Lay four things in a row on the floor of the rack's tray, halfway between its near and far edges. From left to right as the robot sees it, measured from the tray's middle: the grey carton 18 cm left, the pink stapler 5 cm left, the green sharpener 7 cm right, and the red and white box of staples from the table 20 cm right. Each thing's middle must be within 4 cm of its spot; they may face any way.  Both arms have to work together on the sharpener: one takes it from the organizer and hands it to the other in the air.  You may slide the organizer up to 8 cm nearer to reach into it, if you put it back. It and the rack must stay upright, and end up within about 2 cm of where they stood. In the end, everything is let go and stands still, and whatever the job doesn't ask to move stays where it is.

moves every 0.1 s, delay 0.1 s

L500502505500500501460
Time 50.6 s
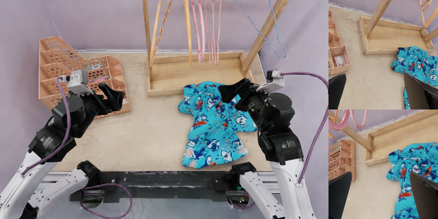C562 R556651350477519595585552510087 L453652346527521594590459484088

L501504509501501502460
L497511521500499504460
L494517530500498505482
L489526544499495508486
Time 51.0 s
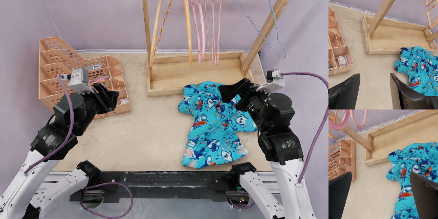C562 R556651350477519595585552510087 L451655349524524594591461487040

L487531552499494510500
L485535558499493511500
L483536561500493512500
L480535561500492512500
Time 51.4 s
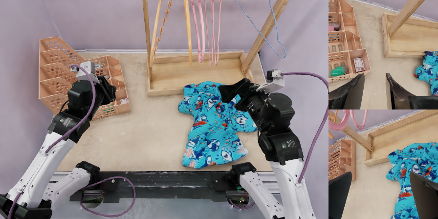C562 R556651350477519595585552510087 L446669364511535593596471499031

L479535562500491512500
L479531560501491512500
L478533560500490512500
L477530556500490512500
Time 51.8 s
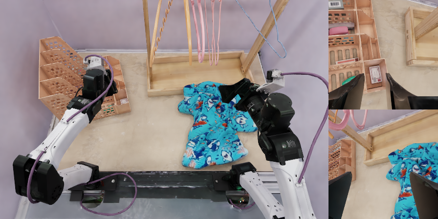C562 R556651350477519595585552510087 L440687381499546589598484509031

L477523554501490511500
L480511550504491510500
L482505547505492509500
L484502539505493508500
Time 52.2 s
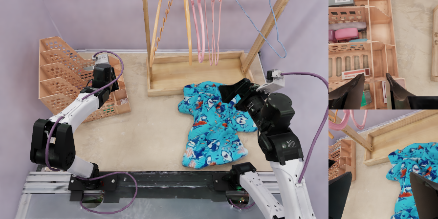C562 R556651350477519595585552510087 L435702395488554583598496517031

L485501533504494507500
L488497525504495505500
L490493521505496504500
L493489515506497503500
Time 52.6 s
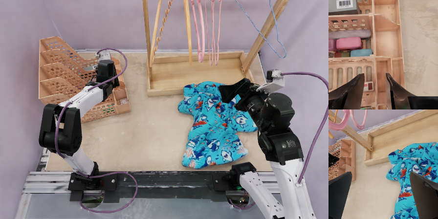C562 R556651350477519595585552510087 L433708402482555581598501521031

L494486512506497502500
L494485510506498502500
L494485509506498502500
L494486509505498502500
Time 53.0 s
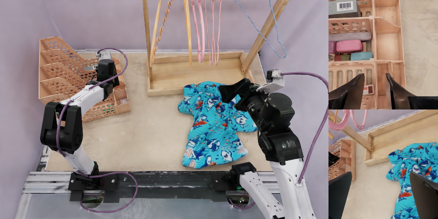C562 R556651350477519595585552510087 L433708404481555582598502521031

L495487508505498501500
L496488507505498501500
L497492505503498501500
L498496502
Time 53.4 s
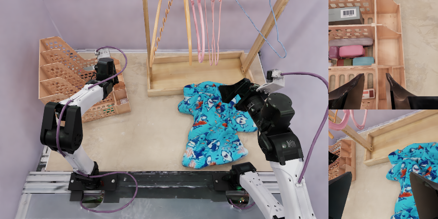C562 R556651350477519595585552510087 L431705405479551583597502523031

L499497501
hold
hold
L501502499
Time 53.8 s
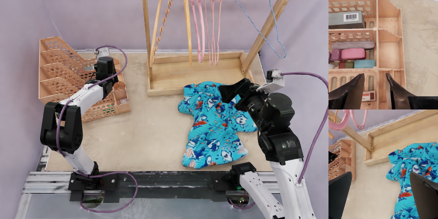C562 R556651350477519595585552510087 L431704406478550584597503524031

L501502499
L501502499
L501502499
L501502499
L501502499
L501502499
L501498503506500500500
L501493507513499501500
L501500505517499502500
L501509501518499504500
L503516498514500503500
L505519498510501502500
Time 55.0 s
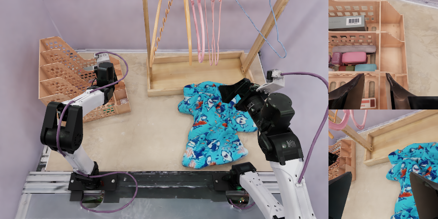C562 R556651350477519595585552510087 L430707406476541588597502525031

L505519499507501501500
L503520499504500501500
L503518497
L503516496501501501500
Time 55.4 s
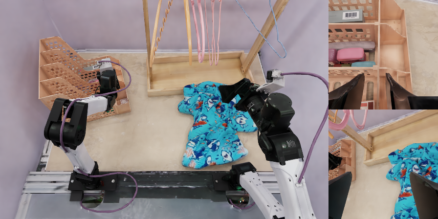C562 R556651350477519595585552510087 L430715406475537590597503526031

L503510495
L503505496
L503503496501501500469
L503503496500501500469
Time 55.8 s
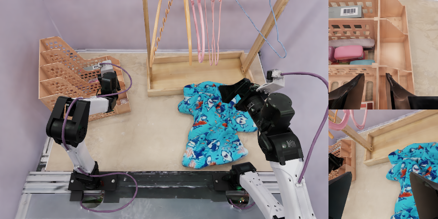C562 R556651350477519595585552510087 L430717406475536590597503526025

L503503496500501500481
L499503496
L499503497
L499503497
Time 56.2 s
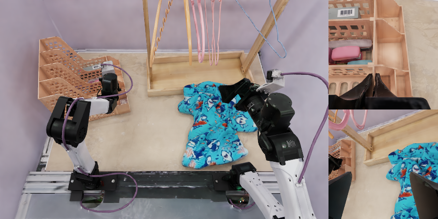C562 R556651350477519595585552510087 L431717406477535591597504524002

L499504495
L499505492498500499498
L500506488497501499498
L500507484496501500498
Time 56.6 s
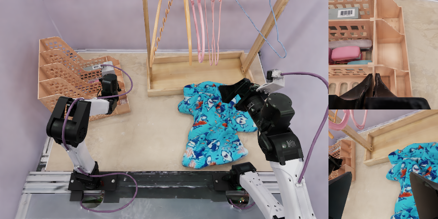C562 R556651350477519595585552510087 L431717406477534591597503524002

L501507481496502500498
L501506481496502500498
L501506481495503500498
L501506481495503500498
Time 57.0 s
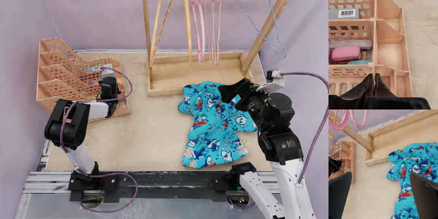C562 R556651350477519595585552510087 L432717402478533592597503522002

L501506481495503499498
L501506481495503499498
L501506481495503499498
L502506481496503500498
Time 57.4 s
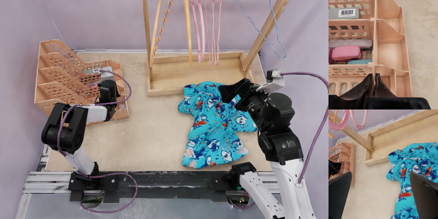C562 R556651350477519595585552510087 L432717398481534592598503519002

L502506481496503500498
L502506482496503500498
L502506482496503499498
L502506482496503499498
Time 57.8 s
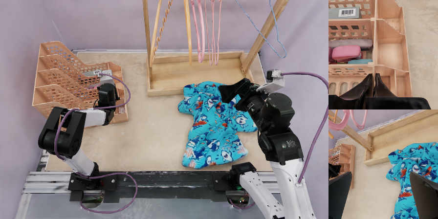C562 R556651350477519595585552510087 L432717394482534592598504517002

L502506482496503499498
L502506482496503499498
L503506482495503499498
L503506482495503499498
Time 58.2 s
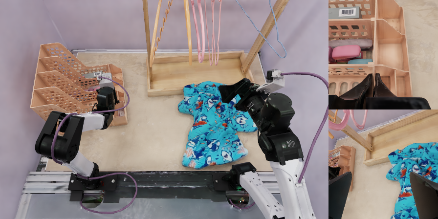C562 R556651350477519595585552510087 L432717390485534593599504515003

L503506482495503499498
L503506482496503499498
L503506482496503499498
L502506482496503499498
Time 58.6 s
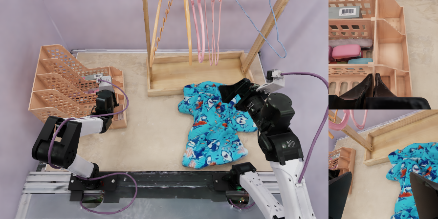C562 R556651350477519595585552510087 L432717386487534593599504513003

L502505485496503499498
L502505487496503499498
L501505490496502500498
L501505493496501500498
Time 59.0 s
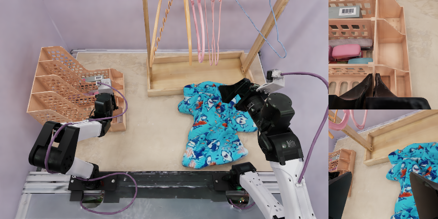C562 R556651350477519595585552510087 L433717383489535593599504511003

L501505494496501500530
L501505495497501499530
L501504495497501500525
L502500498
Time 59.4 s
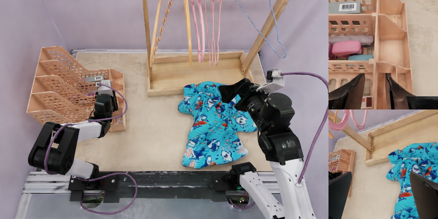C562 R556651350477519595585552510087 L432718382488536592599503511031

L502500499
L503500499
L503500500
L502501496495502501500
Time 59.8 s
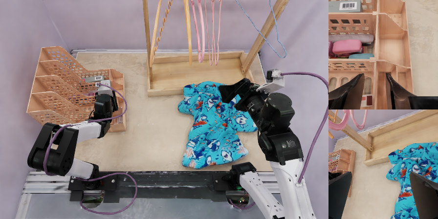C562 R556651350477519595585552510087 L432718381488537592599503511032

L501501492490502501500
L501490491488502501500
L502478493487503501500
L504465499488508502509
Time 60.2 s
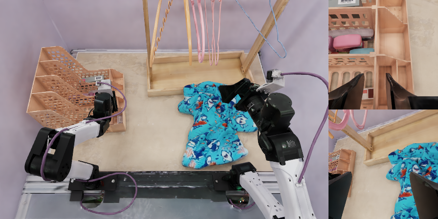C562 R556651350477519595585552510087 L432717379489544589599505509032

L507457504488513503509
L504468512483525507507
L500482517478536512500
L493496521473543515500
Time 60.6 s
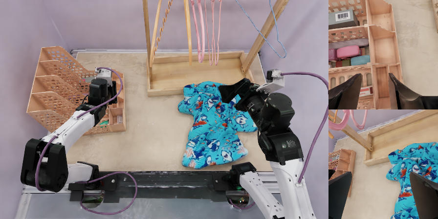C562 R556651350477519595585552510087 L434703382500552585600508496040

L493507521470547517500
L494510521472550518500
L492508521475552517500
L486511521479553517500
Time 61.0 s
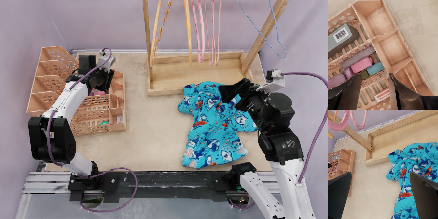C562 R556651350477519595585552510087 L429700394518574565588517456040

L481515521482553517500
L478520517485551515500
L477523514486548514500
L479521511487543511500
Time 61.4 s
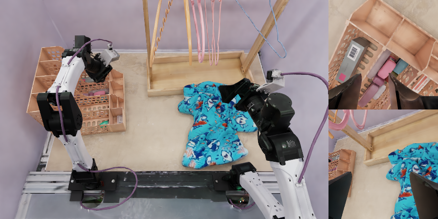C562 R556651350477519595585552510087 L423702405528587541556520419040

L481518511489537510500
L485515509491530507500
L487514507492524505500
L489511506495517503500
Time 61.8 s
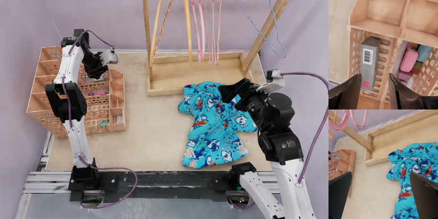C562 R556651350477519595585552510087 L418706413529593524524518405040

L490509508497511502500
L492508503497506501500
L494507501498503500500
L495507498
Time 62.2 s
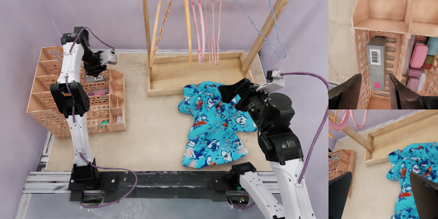C562 R556651350477519595585552510087 L416707417529594520513517402040

L495507498
L495507498
L495507498
L495507499
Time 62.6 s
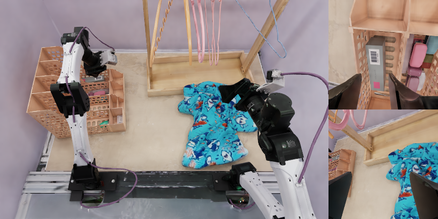C562 R556651350477519595585552510087 L416707416529594519512516402040

L497507500
L500506500
L502504500
L502499500
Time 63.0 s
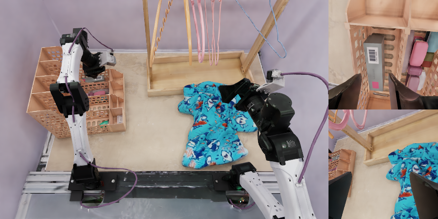C562 R556651350477519595585552510087 L415709416529594518513515402040

L502497501
L502496501
L502497501
L502497501
L502497501
L501497501
L501497501
L500497501
L501497501
L496500506504500504500
L491504512506499508500
L488511513507498512500
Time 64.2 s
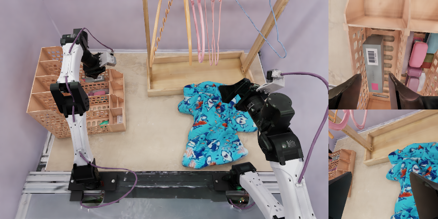C562 R556651350477519595585552510087 L415710416529594517512514402040

L484512513508498516500
L486510511508498517500
L490505511509499516500
L493501508507499513500
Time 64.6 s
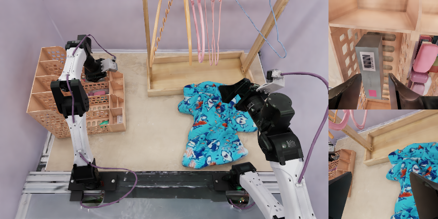C562 R556651350477519595585552510087 L412719416520596517511515402040

L495498505506499510500
L495493505505499507500
L495490504505499505500
L496488503504499504500
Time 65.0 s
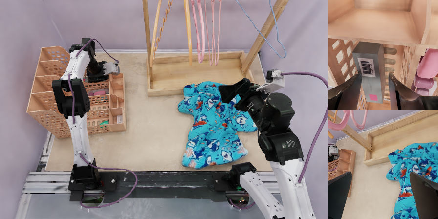C562 R556651350477519595585552510087 L412722417514597518510517402040

L496488502504499504500
L496489502504499504500
L496489502504499504500
L497489502503499504500
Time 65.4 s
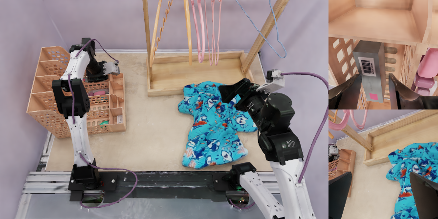C562 R556651350477519595585552510087 L411722417513597519510518402040

L499492503502499503500
L500498501
hold
hold
